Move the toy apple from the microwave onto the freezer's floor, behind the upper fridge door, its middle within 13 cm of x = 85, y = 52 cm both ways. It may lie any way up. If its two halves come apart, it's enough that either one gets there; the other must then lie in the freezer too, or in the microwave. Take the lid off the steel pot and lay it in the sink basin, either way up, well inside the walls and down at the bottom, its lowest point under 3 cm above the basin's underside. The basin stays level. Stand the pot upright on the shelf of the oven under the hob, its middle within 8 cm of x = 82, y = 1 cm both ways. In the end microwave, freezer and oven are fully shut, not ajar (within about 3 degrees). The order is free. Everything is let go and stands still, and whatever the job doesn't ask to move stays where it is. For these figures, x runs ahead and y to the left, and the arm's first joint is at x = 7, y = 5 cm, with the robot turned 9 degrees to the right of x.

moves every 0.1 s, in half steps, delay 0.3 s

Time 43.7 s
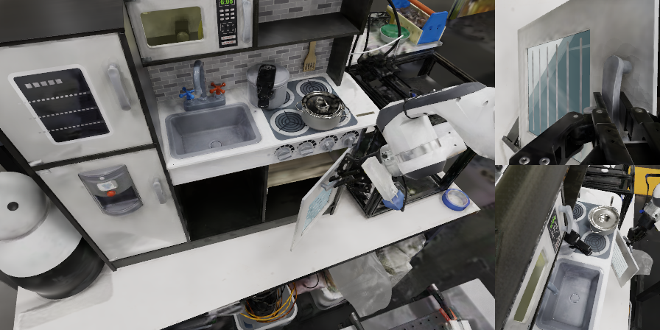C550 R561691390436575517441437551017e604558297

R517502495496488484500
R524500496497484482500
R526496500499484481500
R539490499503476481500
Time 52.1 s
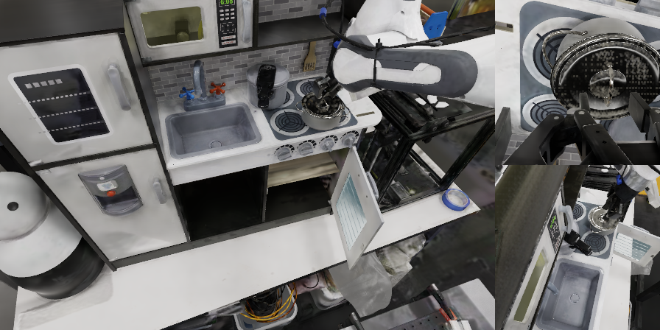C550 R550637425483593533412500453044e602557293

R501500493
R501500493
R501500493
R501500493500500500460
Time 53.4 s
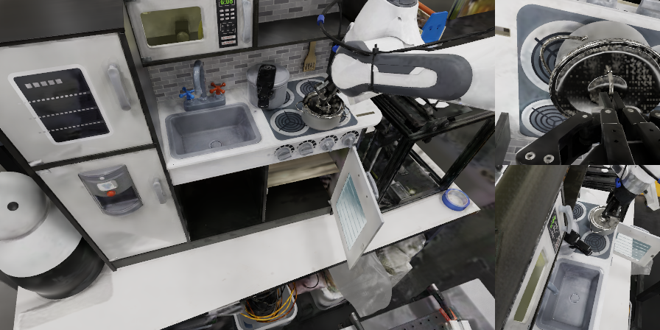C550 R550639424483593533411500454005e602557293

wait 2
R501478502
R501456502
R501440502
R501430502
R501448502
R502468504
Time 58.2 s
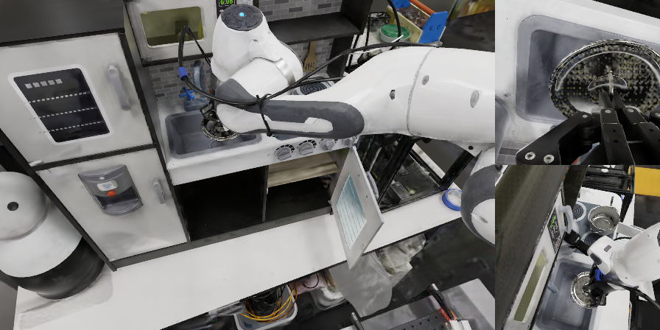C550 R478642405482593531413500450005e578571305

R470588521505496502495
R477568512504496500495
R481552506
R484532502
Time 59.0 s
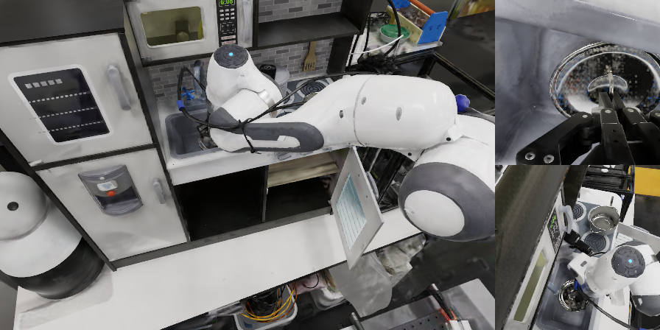C550 R473665414482594530413500450005e571584315

R485510500
R487512499
R491510499
R496508502
R501504502
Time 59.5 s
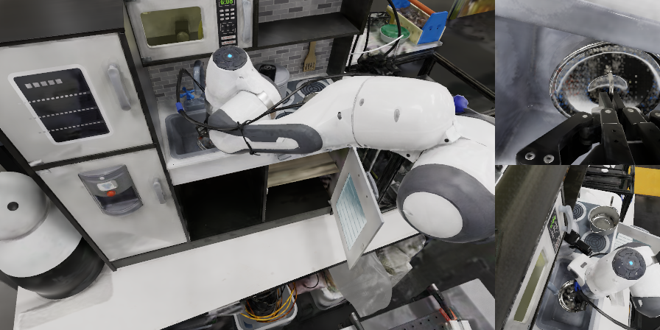C550 R472665414482593532414500449005e570584314

hold
hold
hold
hold
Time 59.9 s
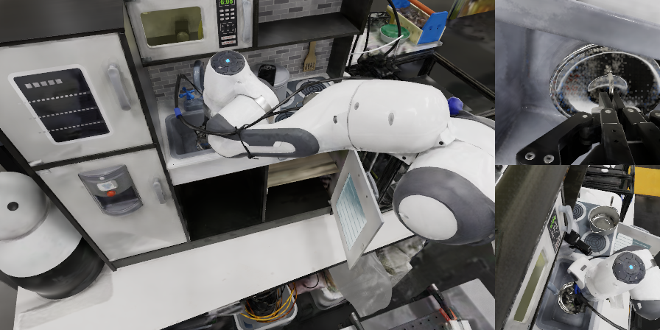C550 R471667414482593532414501449005e569585314

R500498500498500501525
R500498500498500501525
R500498500498500501525
R500498500498500501514
hold
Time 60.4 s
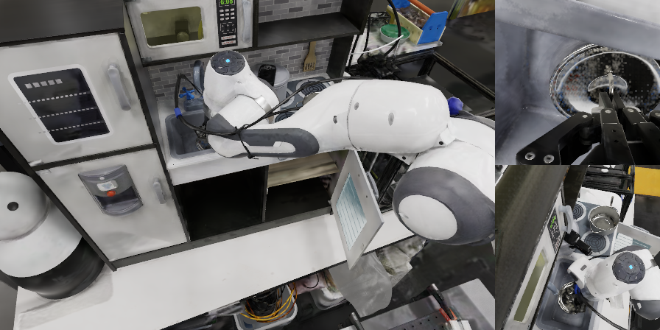C550 R471667414482593532414501449010e569585314

hold
hold
hold
R500502496
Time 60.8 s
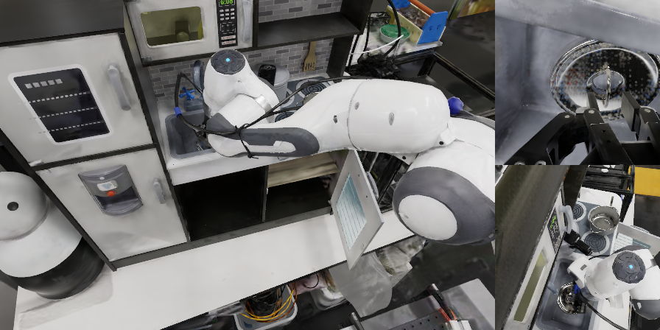C550 R471666415481593533414501449030e569585314

R500502496
R500502496
R500502496
R504480490
R508460482
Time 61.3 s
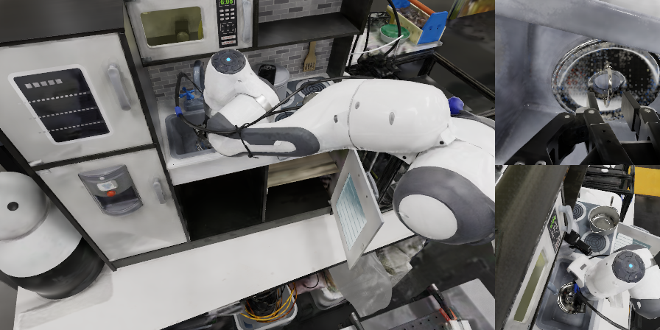C550 R471666415481593533414500449030e569585314

R519414466
R530372453
R550350432
R571346416
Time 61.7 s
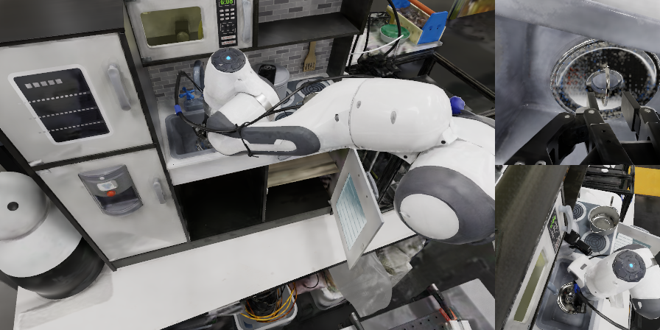C550 R471665414481593532414500449030e570583314

R602378397501506491500
R626410385500512485500
R649442373502526478500
R665462371504538472500
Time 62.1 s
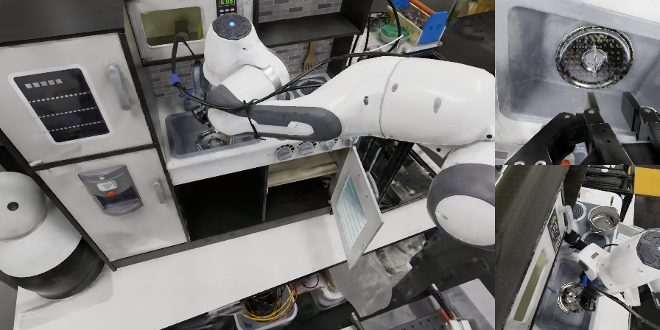C550 R474643408481593533413500450030e576574307

R683472392513556469500
R695476413521566467500
R694484461531576470500
R686492501539582473500
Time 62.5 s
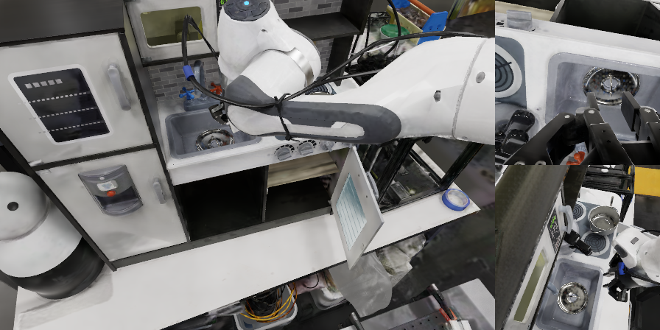C550 R489632393492594532409506459030e585562294

R664500540545582477500
R641508563550582479500
R619510574557578481500
R602512579563574478500
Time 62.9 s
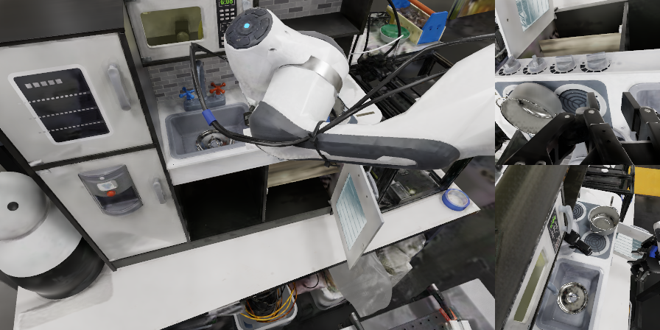C550 R518628385525588541403526502030e594556283

R588512581570568480500
R577508581575562478500
R566504576576554479500
R558500571576546479500
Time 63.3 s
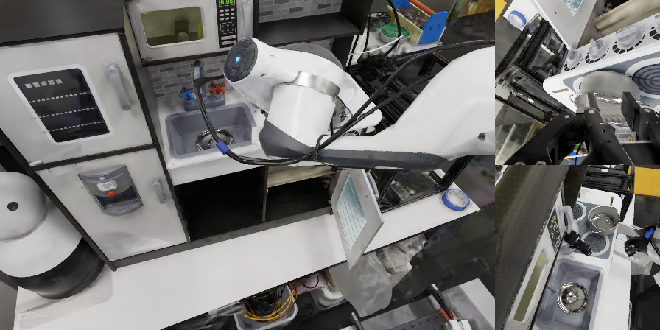C550 R538630394552572546417528548030e592557286

R542496559565534484500
R530492546553522487500
R513488531535512490500
R504484520521504493500
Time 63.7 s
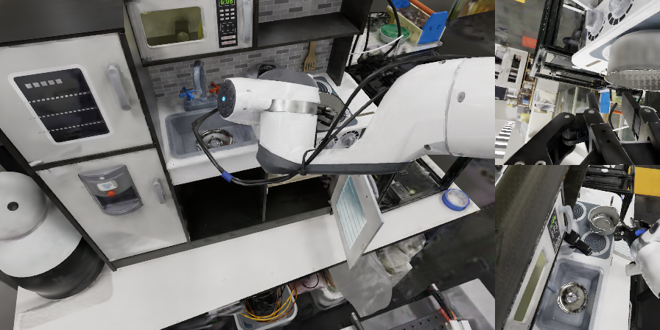C550 R550632403573548550438513578030e585562293

R499482513513500495500
R498480510509498496500
R498484510509498496500
R499486509507496497500
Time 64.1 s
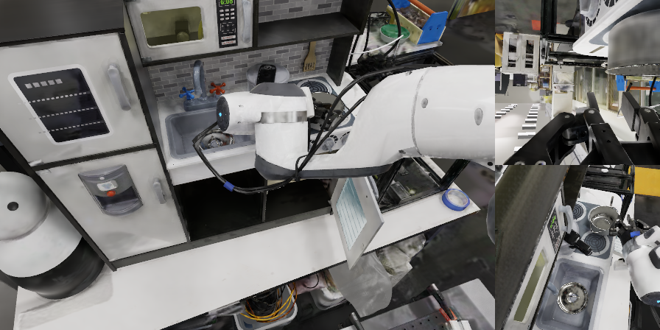C550 R553633407578538550446503584030e581565296

R499490507505498496500
R500496504
hold
hold
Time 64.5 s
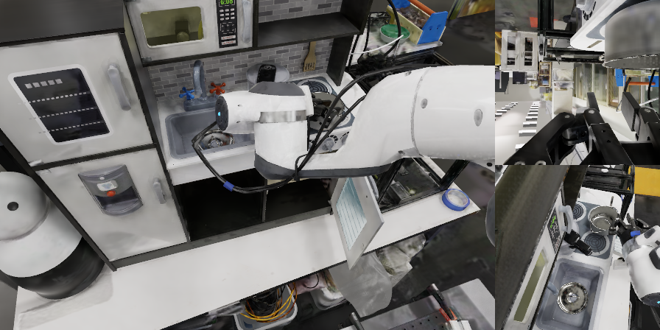C550 R553631408578536551445501584030e581565296

R501504502
hold
hold
hold
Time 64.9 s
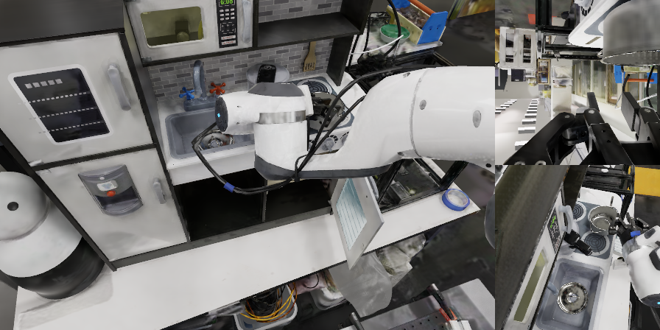C550 R553630408579534551445501584030e580565296

hold
hold
hold
R512512508
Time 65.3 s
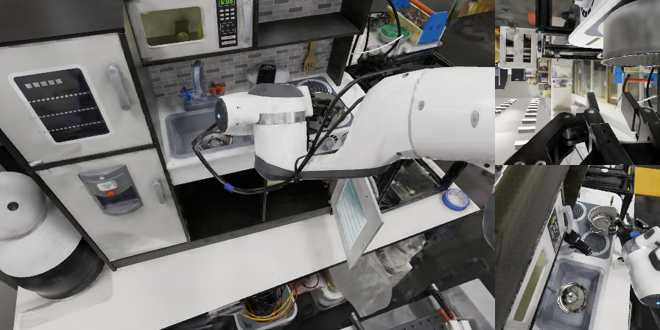C550 R553631408579534551445501584030e580565296

R524522516
R536538524
R543550532
R540554529
R533552523
R524544516
R517538510
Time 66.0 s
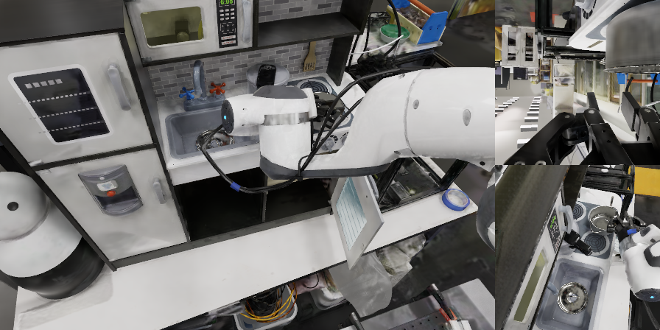C550 R557634411580533550446501584030e580566298

R511526506500496504500
R506518504500496504500
R505510502
R503508503
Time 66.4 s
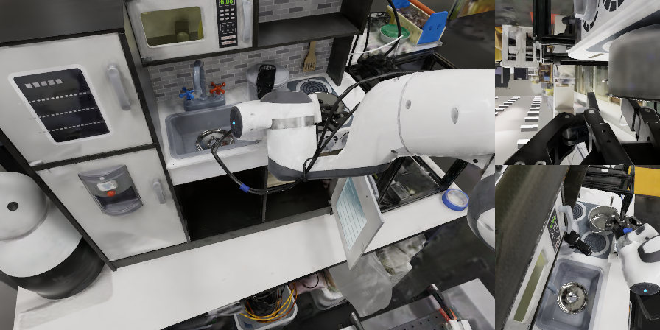C550 R561640414580533550446501584030e580567300

R503508503
R503508503
R505506502499496503470
R506502498499498503470
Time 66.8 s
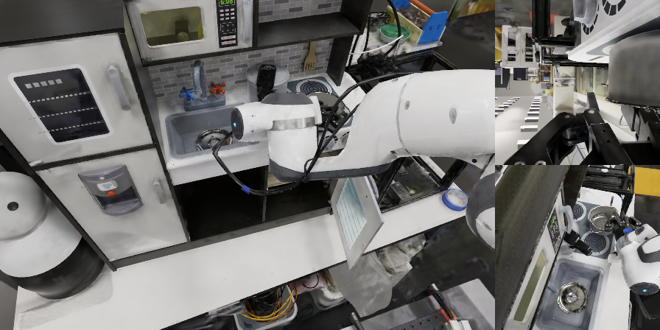C550 R561641414580533551446501584030e580567300

R505500496501498502471
R501496493500498500486
R501500493498500501494
R500502494498500501495
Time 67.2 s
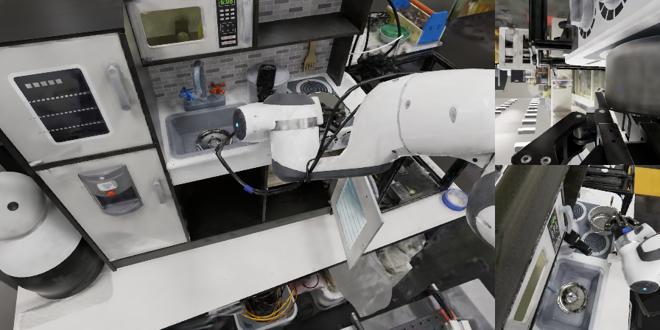C550 R561642415579534552445500584010e580567300

R498502496500500500495
R499502498500500500495
hold
hold
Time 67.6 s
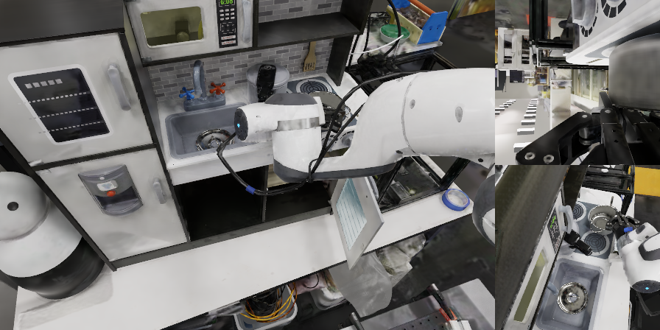C550 R562642414578534552445500583005e581566299

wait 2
R500480500
R500458500
R500440500
R500424500
R502434499
R503450501
R503468501496502495495
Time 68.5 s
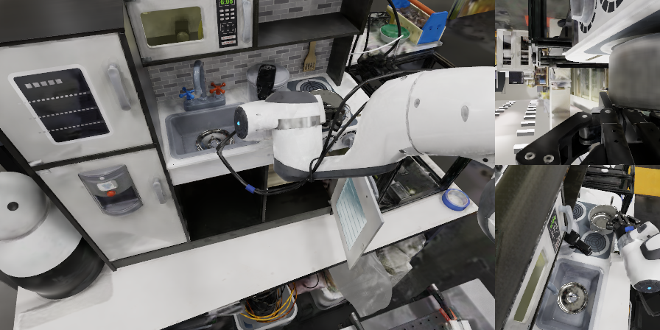C550 R561639414578535553444499583005e582565298

R503480501496502495495
R503482501496504495495
R503482501496504495495
R501484502
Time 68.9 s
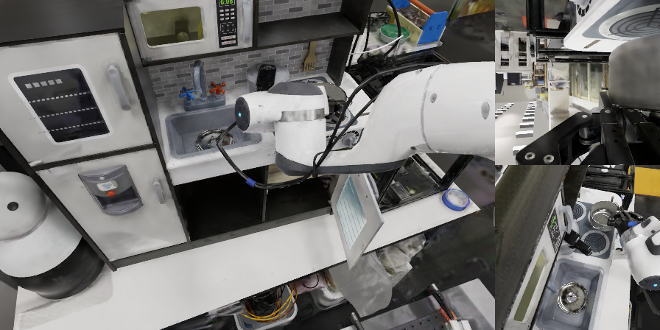C550 R561634414577535554444498583005e584564297

R497488503
R496494502
R496500502
R496506500
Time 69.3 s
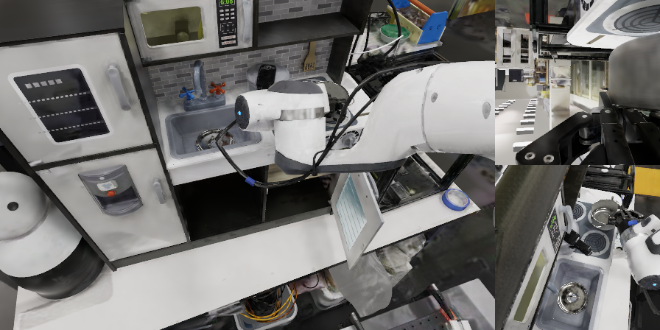C550 R562632414578534552444500583005e584564297

R497508499
R497508499
R498506501
hold
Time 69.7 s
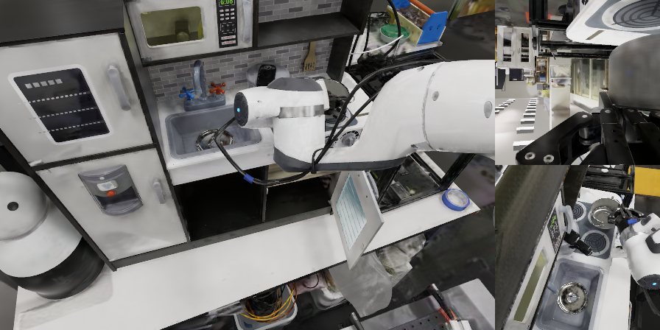C550 R562631414578534552444500583005e584564297

hold
hold
hold
hold
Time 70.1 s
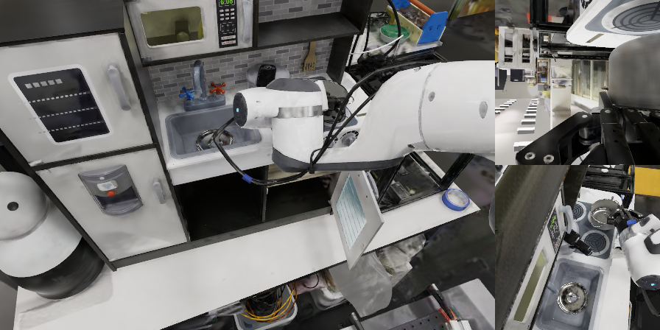C550 R562632414578534552445500583005e583564297

R500498478500496500495
R500498459500492500495
R499498420500486500495
R504494384502480499495
R508490352503476501495
R515486333505472502495
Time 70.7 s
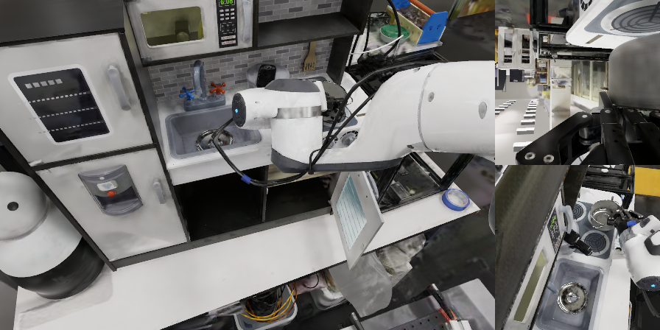C550 R561632413578535552444501583005e584564296

R521498331505468502495
R526514333506466504495
R527558357506466504495
R526596381505464507495
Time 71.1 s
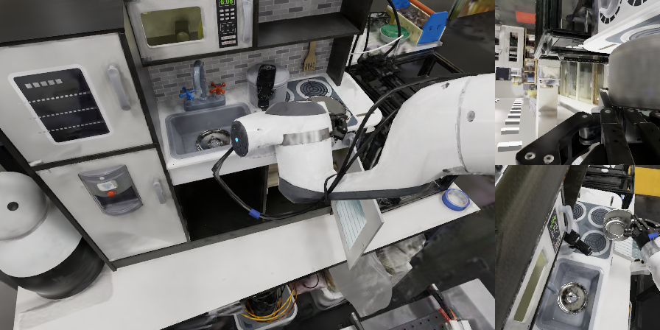C550 R558632396573535559437503577005e590558286

R525640425504468505495
R523668462504468505495
R517684495505470502495
R514694512505472502495
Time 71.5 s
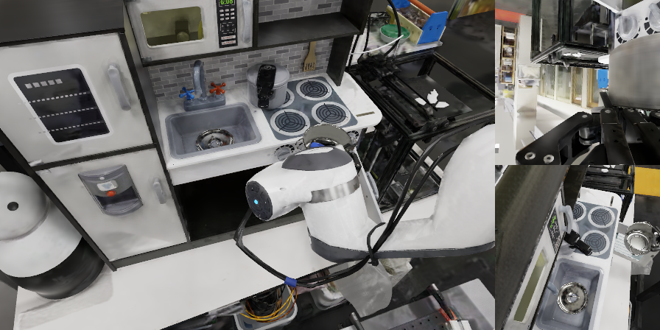C550 R558637377565535567427503569005e600553274

R510696524503476503495
R509694531502478504495
R505682548500478504495
R503670564500476504495
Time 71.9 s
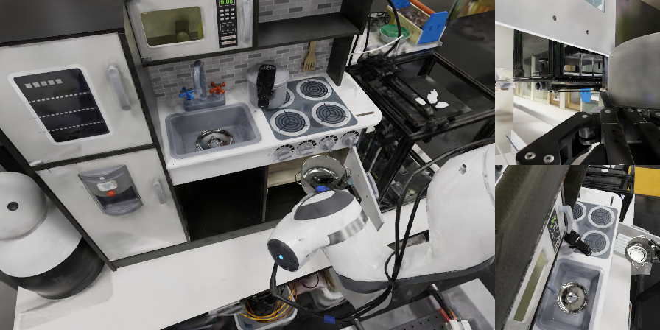C550 R561664372554534577418502557005e595555278

R496642595498480505495
R493622620498484505495
R489588641498488505495
R487564652498490505495
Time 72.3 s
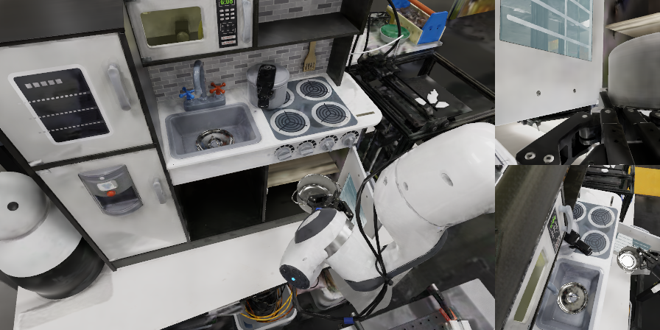C550 R562690379546532583412502548005e581564292

R487544657496490506495
R485532658495488504495
R485524651494488502495
R486522644494488502495
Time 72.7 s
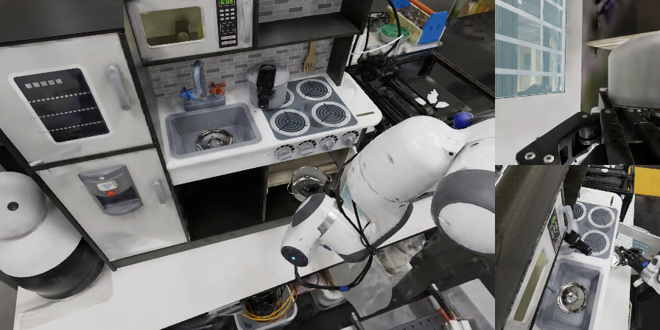C550 R561701400542532585410501544005e574574306

R486528618496488500495e513552564
R485534595496490500495e513550557
R488544559494492500495
R485548532494492500495
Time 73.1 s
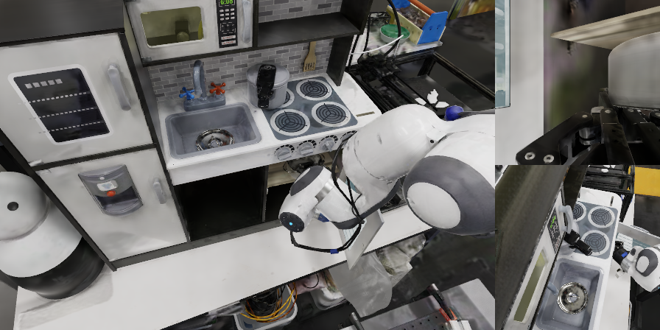C550 R560702424540532586409499542005e575582316

R484540513494490500495
R486528502494490500495
R490518496494490502495
R491510495494492502495
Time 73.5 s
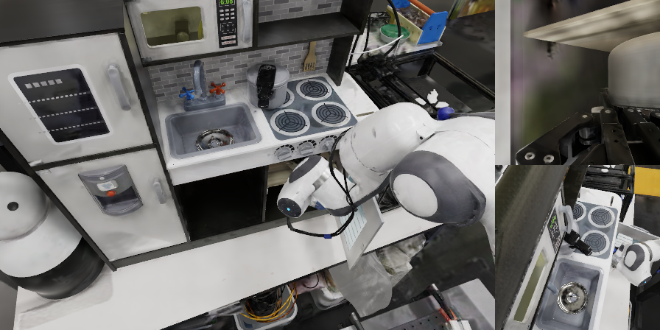C550 R559706435540532586409500542005e575588323

R493508494494492502521
R494510492494492502521
R497508493496492502521
R501506491496496502511
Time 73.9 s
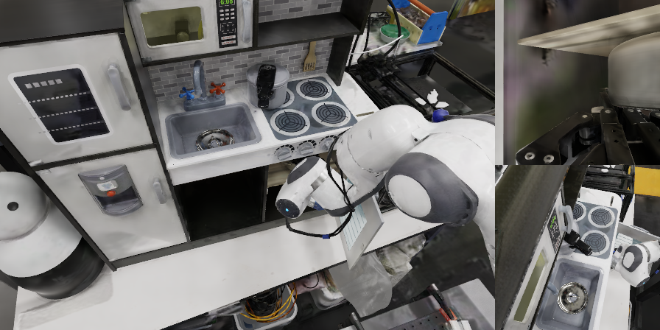C550 R558708435539532586409500541005e575590324

R504504490
R506502489
R504500490
R504500490
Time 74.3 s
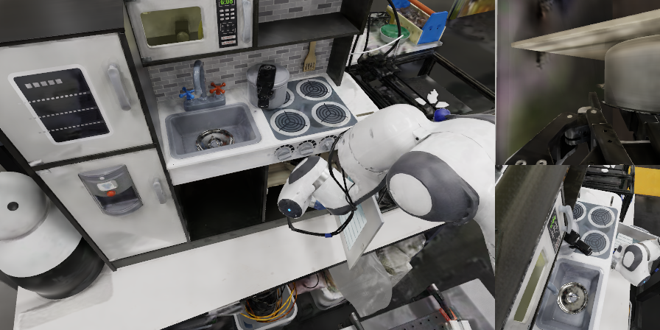C550 R557709436536534587408500538026e575590324

R502500490
R502500495
hold
R499484492507500497500
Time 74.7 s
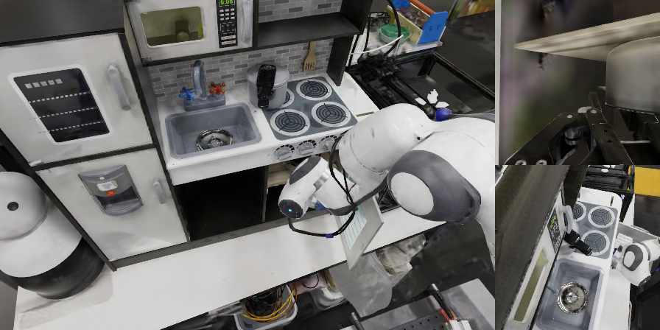C550 R557709435536534587408500538026e576590324

R494466485514500496500
R487454469518500492500
R479444455520500492500
R465446426517500493500
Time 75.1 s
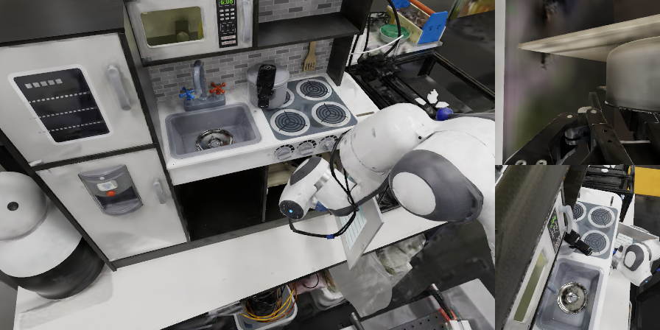C550 R558709434536534587408500538026e576589323

R455450402513500495500
R463460405509502496500e491464458
R476466415507506497500e497468467
R494474448506508498500
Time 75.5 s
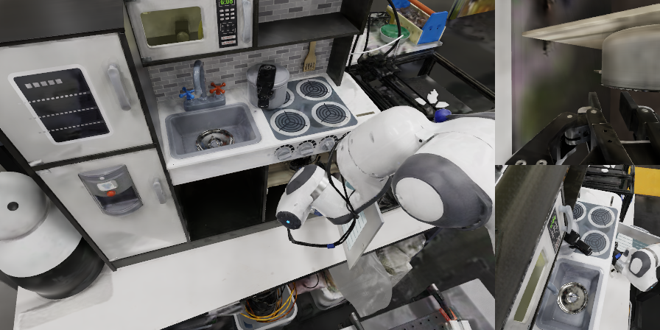C550 R554704427535528589407500537026e574586320

R508480477504508498500
R516486496504510498500
R518488501504510498500
R513490501502510499500
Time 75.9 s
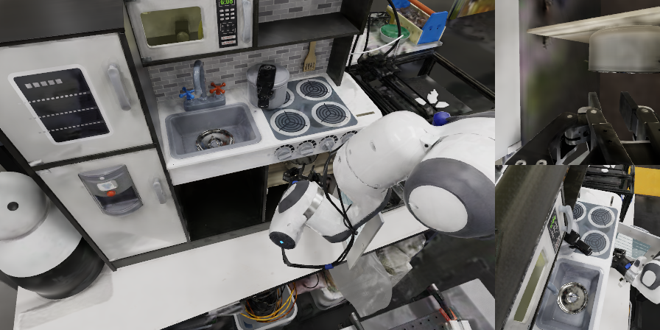C550 R548701415533526591406501534026e573582315

R513492499502508499500
R507492501502506499500
R503494501
R500496500
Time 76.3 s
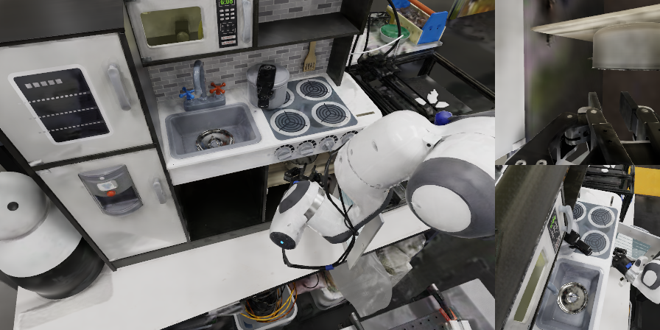C550 R549700415535525590407500536026e573581314

R496498502
R494500500
R494500502
R496500502
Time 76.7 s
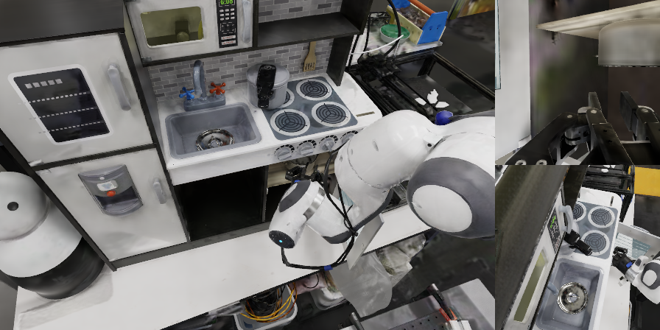C550 R550699415537525590408500538026e574581314

R496500502
R497500503
hold
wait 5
R498500479496502502500
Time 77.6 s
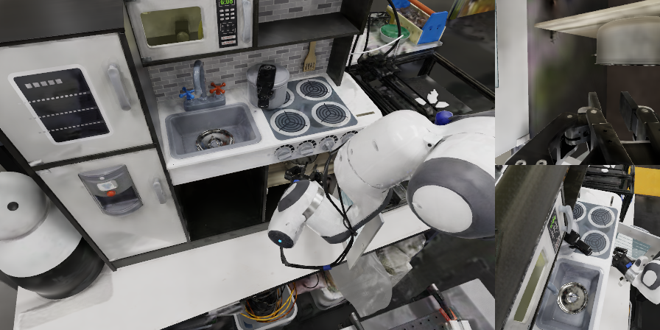C550 R550699415537524590407500538026e573581314

R498496458493504503500
R493486414484506509500
R491474378477506512500
R502460374468504516500
R514446388463504520500
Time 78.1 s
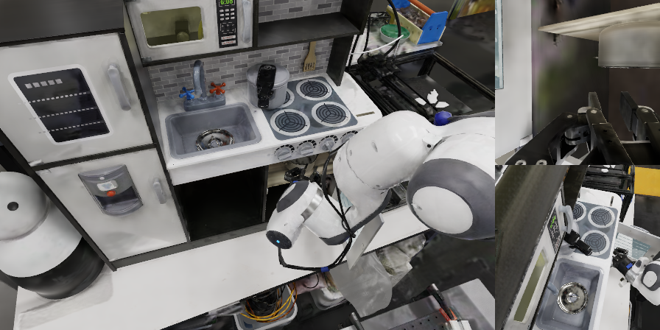C550 R549700412539526588408501540026e574580313

R532438415452504526494
R543436437445506534494
R553430454440506538490
R558424463440506538495
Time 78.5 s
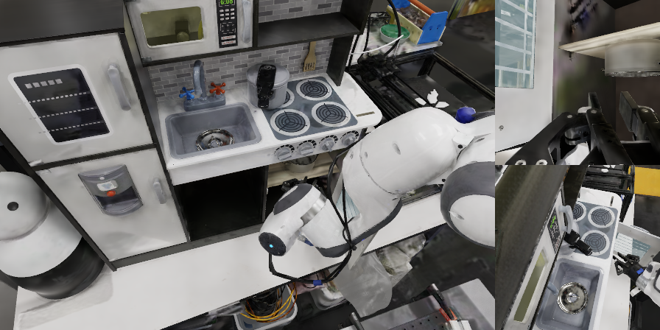C550 R547697396541543581411501545026e578572305

R557424466447506535491
R553428467457504531495
R551432466464504528491
R551436466465504525495
